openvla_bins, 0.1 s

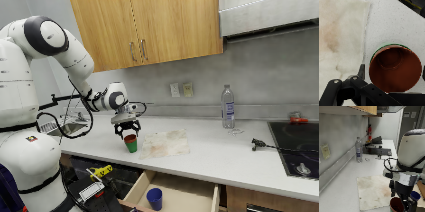R -177 196 961, 17 94 30, -98 18 -3, 88. Camera 542, -17 -94 -31

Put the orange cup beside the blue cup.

128 128 128 128 128 127 139
